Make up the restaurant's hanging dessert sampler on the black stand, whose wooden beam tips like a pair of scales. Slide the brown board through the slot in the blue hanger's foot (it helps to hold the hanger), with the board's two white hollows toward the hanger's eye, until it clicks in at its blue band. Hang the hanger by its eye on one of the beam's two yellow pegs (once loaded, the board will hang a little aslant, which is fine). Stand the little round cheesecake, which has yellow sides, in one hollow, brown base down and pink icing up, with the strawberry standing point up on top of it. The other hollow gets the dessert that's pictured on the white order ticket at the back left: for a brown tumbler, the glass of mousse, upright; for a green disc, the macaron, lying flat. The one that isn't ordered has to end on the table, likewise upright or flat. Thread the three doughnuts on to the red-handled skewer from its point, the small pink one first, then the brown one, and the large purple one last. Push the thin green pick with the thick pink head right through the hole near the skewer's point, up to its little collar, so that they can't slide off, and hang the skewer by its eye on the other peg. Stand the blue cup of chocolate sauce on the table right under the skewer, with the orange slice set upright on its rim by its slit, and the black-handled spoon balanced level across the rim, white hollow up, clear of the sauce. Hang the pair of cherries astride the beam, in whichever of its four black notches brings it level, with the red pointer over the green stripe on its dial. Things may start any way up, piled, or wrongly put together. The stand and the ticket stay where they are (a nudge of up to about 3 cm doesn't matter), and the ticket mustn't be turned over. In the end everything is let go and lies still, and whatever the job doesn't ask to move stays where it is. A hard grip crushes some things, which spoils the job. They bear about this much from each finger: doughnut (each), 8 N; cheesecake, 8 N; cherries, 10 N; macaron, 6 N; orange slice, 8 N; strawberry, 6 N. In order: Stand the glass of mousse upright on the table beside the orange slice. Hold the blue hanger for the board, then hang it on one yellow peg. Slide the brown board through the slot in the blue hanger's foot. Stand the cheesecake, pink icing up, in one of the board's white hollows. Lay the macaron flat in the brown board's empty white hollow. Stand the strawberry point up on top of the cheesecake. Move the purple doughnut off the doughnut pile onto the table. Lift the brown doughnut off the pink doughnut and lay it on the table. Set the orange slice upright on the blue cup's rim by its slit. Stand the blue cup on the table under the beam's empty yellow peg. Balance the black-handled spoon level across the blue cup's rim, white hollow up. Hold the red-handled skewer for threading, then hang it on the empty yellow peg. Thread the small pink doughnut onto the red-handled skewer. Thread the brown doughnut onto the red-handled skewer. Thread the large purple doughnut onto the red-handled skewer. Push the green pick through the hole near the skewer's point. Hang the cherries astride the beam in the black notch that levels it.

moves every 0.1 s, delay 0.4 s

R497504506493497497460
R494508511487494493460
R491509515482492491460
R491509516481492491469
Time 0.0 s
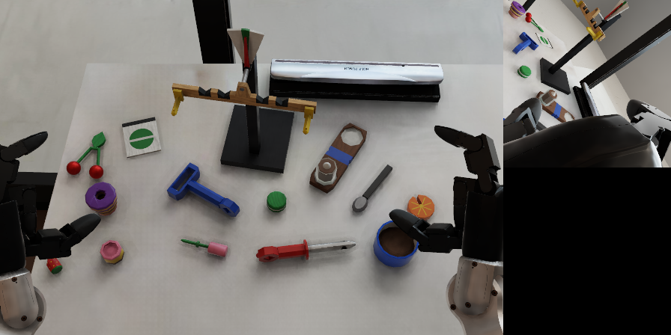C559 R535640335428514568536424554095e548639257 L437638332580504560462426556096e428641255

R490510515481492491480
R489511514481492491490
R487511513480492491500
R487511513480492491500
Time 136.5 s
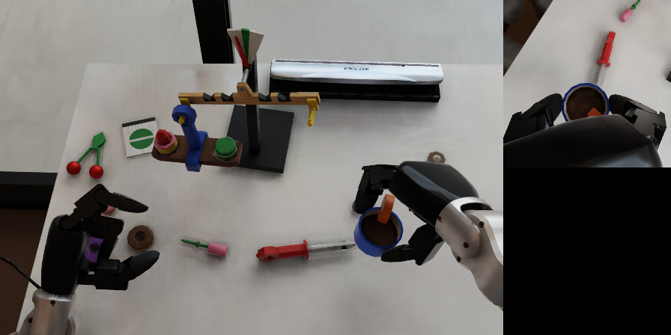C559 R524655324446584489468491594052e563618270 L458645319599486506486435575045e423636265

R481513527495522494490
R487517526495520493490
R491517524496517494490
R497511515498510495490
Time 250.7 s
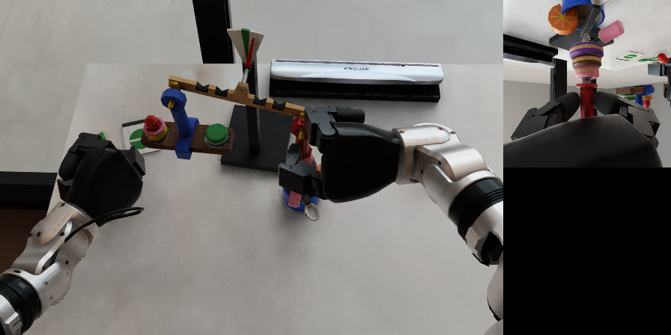C559 R503642346448548570419498441014e549614293 L434665352450564558580508559028e423627281

L499507503
L499507504
L500505503
L500502502
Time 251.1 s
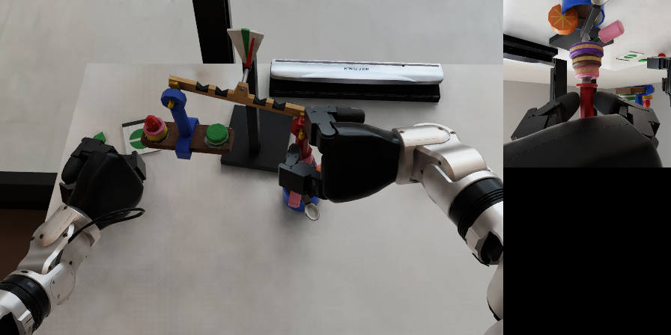C559 R503642346448548570419498441014e549614293 L434669352450564558581509558029e426629282

hold
L502500501
L502500501
L502500501
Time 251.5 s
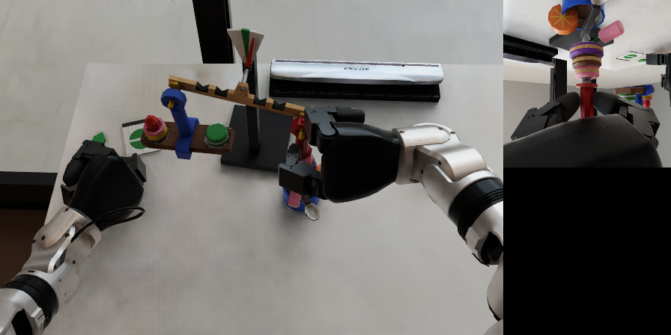C559 R503642346448548570419498441014e549614293 L433671353451564559581509558029e428630283

L503500501
L502500501
hold
hold
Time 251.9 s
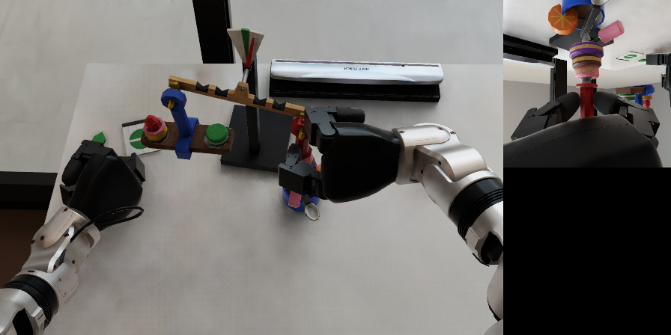C559 R503642346448548570419498441014e549614293 L433672353450564559581508559029e428630283

hold
hold
L501500500500500500495
L500500500500499500495
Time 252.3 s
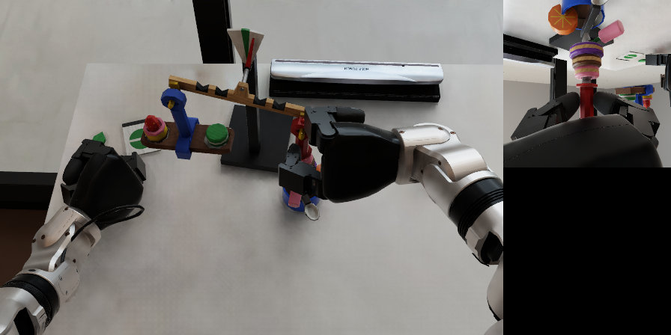C559 R503642346448548570419498441014e549614293 L433672354451564559581508559029e429630283

L500500500500499500495
L500500500500500500495
L500500500500500500495
L500500500500500500495
L500500500500500500495
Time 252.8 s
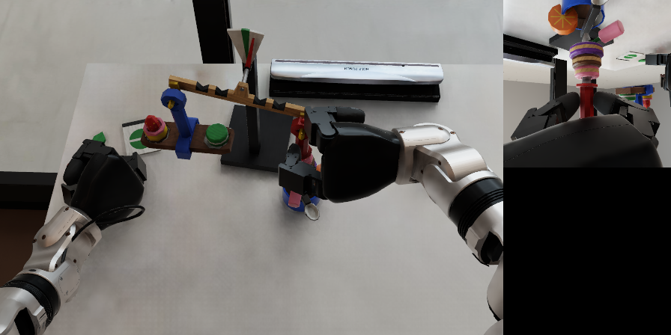C559 R503642346448548570419498441014e549614293 L433672354451564559581508559029e429630283

L500500500500500500495
L500500500500500500495
L501500500500500500495
L501500500500500500495
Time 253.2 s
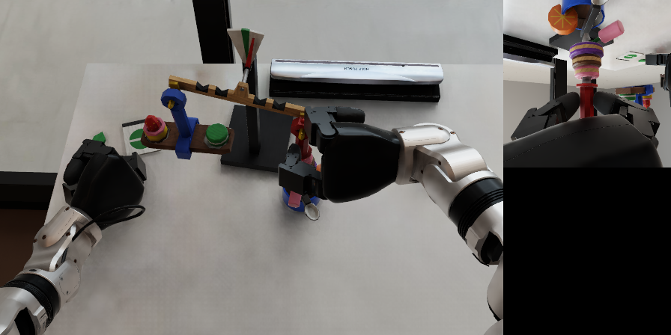C559 R503642346448548570419498441014e549614293 L433672354451564559580508559024e429630283

L500500500500500500495
L500500500500500500495
L500500500500500500495
L500500500500500500495
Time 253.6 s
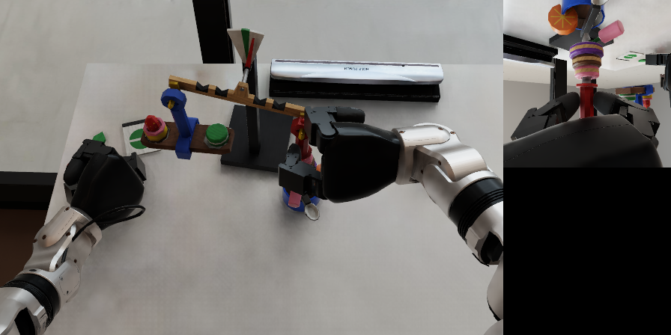C559 R503642346448548570419498441014e549614293 L433672354451564559580508559019e429630283

L500500500500500500495
L500500500500500500507
hold
hold
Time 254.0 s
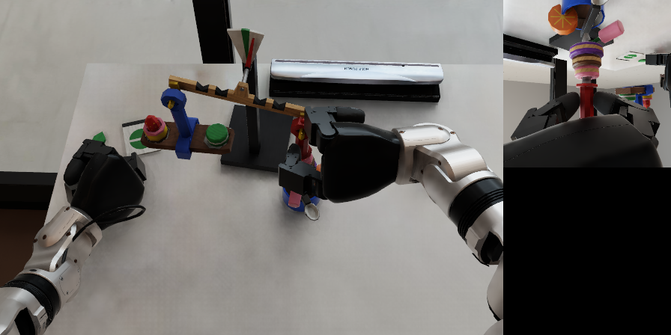C559 R503642346448548570419498441014e549614293 L433672354451564559580508559018e429630283

hold
R500500500500500500525
R500500500500500500525
R500500500500500500517
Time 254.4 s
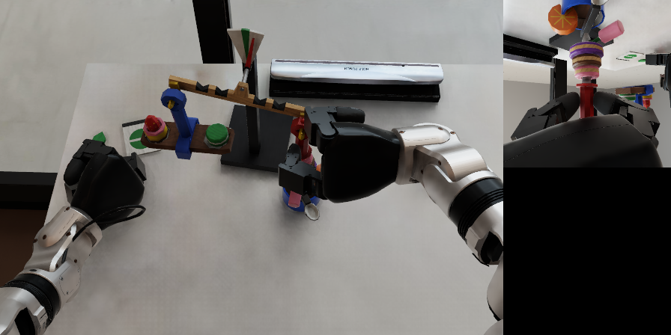C559 R503642346448548570419498441014e549614293 L433672354451564559580508559018e429630283

R500500500500500500512
R500500500500500500509
R500500500500500500507
R500500500500500500506
R500500500500500500505
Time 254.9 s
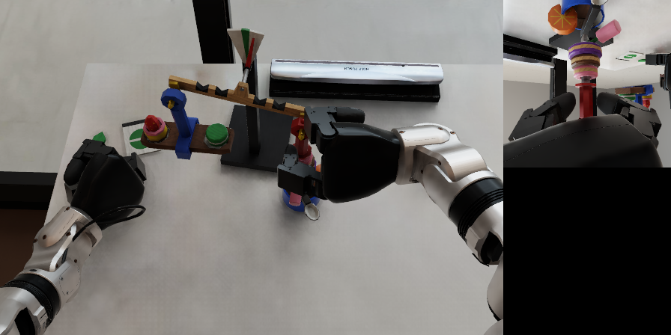C559 R503642346447548570419498441026e549614293 L433672354451564559580508559018e429630283

R500500500500500500505
hold
hold
hold
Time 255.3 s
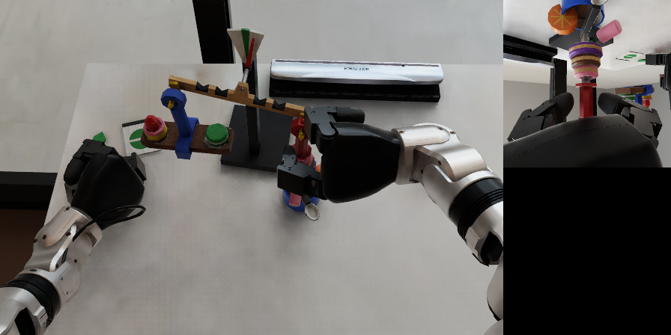C559 R503642346447548570420498441029e550613292 L433672354451564559580508559018e428630283

hold
R507490491 L498490503
R514480482 L496480505
R512478480498500502500 L498478502499499493500
R503481484496499505500 L502482498498497486500
R499488487490499509500 L504486495497495480500
R499492488486500512500 L505488493497494478500
R498494488483501513500 L504489492497494477500
R498494489482501513500 L505488491498494477500
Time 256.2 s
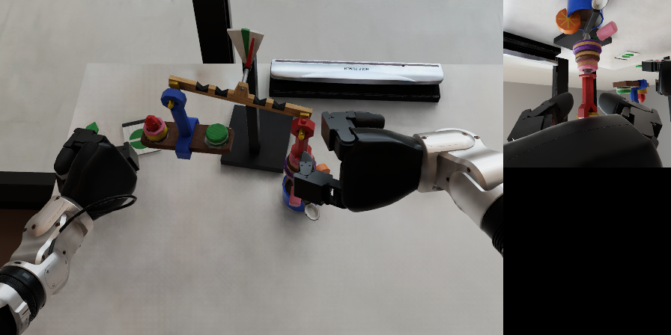C559 R507637340447550568420496440029e556611288 L432665354454567557580504560018e424627282

R498494489482501513500 L505488491498494477500
R498495489482501514500 L505487491498494477500
R498495489483501514500 L504487491498494477500
R498494489483501514500 L504487491498494477500
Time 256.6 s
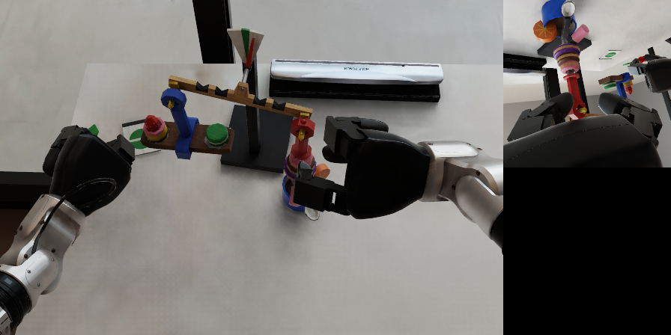C559 R506635336440554559422477442029e557610287 L433662352466579552575489565018e421625279

R498494489483500513500 L505488491498494477500
R498494489482500513500 L506488490498494478500
R498495489482501513500 L506489489496496479500
R498495489482501513500 L506490489494499479500
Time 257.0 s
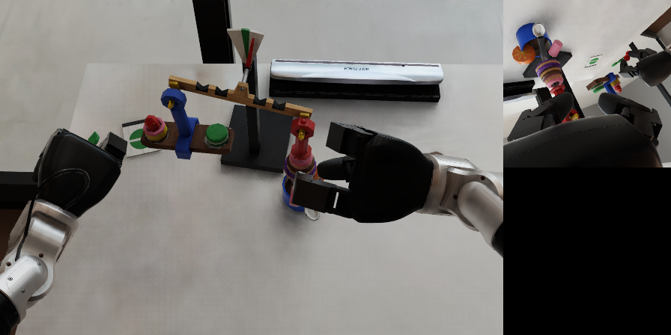C559 R504635330431555546428450452029e558612285 L435659347488588546563471572018e418625274

R498495489482501513500 L508493488492502480500
R498495489482500513500e502511491 L510495486490504480500
R498495489482500513500e502512490 L511497485489504480500
R497494489483500514500 L512497485489504480500
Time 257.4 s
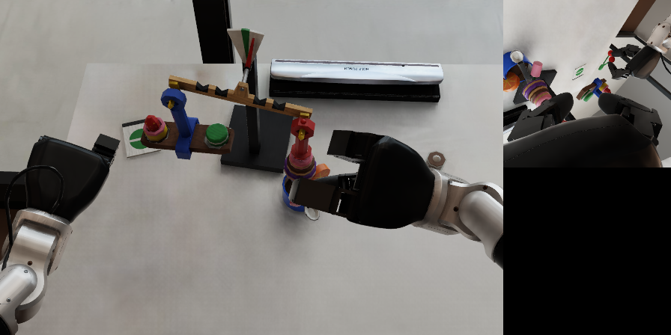C559 R503634326423553535436432463029e559613283 L437657343506591541551462577018e416625271

R497493490484501513500 L512498485490505480500
R496495490483500513500 L511498485490505481500
R496496492482500513500 L510498484489505481500
R497499493482500513500 L510498484489504481500
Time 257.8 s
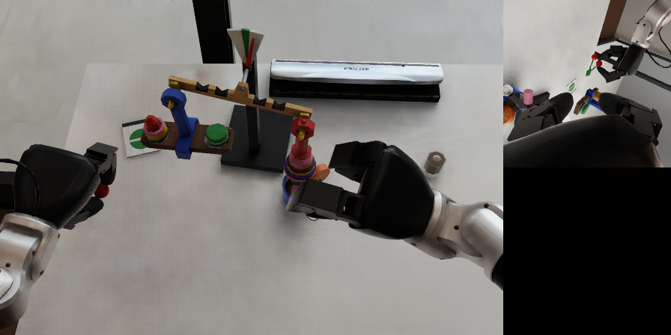C559 R502633321414546523450415483029e559617280 L441657338531592525544462582018e414623268

R496502493481500513500 L510498484489504480500
R496503495481500513500 L510498485489504480500
R496503497481500513500 L510498486489504480500
R497505498481500513500 L510497487489504480500
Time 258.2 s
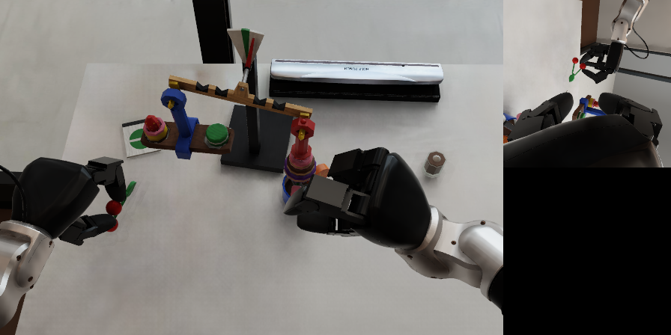C559 R500632319409537516462408499029e559619278 L445658333550586512540465584018e413622266

R497506499481500513500 L510495489493500479500
R497506499481499512500 L510494491498495478500
R497506499481499512500 L510492493500492478500
R497507498481500512500 L510489496502491478500
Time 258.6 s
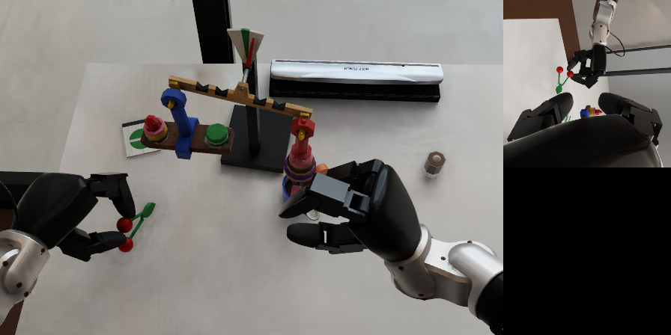C559 R499632317404525509478405520029e558622277 L448658327568573497537469588018e413623264

R496507498481500512500 L510487496502491478500
R496507498481499512500 L510488496502491478500
R496506498481499513500 L510488496501491478500
R496507498481499513500 L510488496501492478500
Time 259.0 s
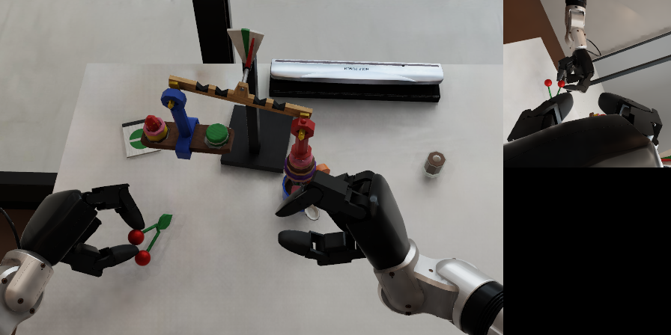C559 R497634317400509505494410543029e555626277 L453658323586551499521466592018e415627261

R496507498481499512500 L510488496501492478500
R496507498481499512500 L510489496502491478500
R496507497480499512500 L510489495501491478500
R495506497481499513500 L510489494501491478500
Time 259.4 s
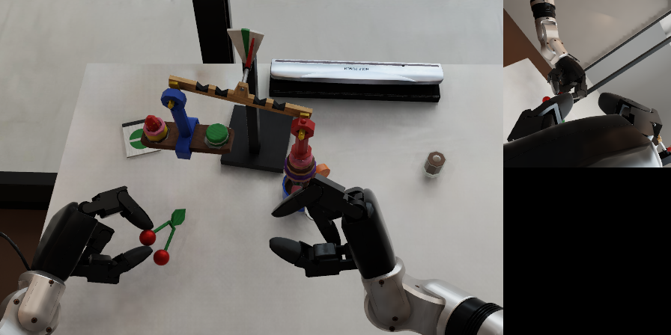C559 R495635317400496504506420559029e553629276 L456656322595530508504463593018e417631257

R497504497487499509500 L510488495501492478500
R498502497494499504500 L511487495501492478500
R499502496 L511487496497495479500
R499502496 L513486495494499479500
